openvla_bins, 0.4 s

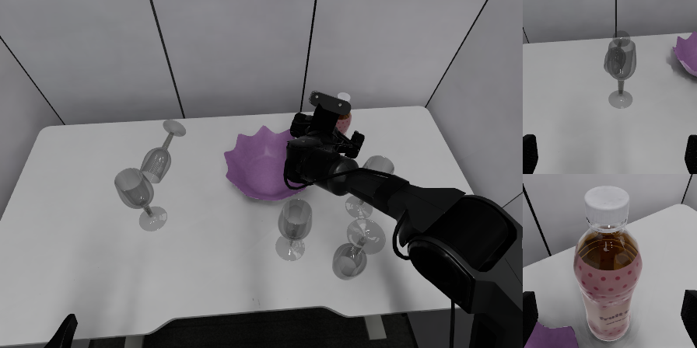R 158 -103 707, 40 -36 84, 89 38 -26, 99. L -293 189 389, 1 -48 88, 100 3 1, 99. Camera 702, 0 -57 -82

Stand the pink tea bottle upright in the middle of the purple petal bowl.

142 110 159 129 127 127 255 128 128 128 128 128 128 255
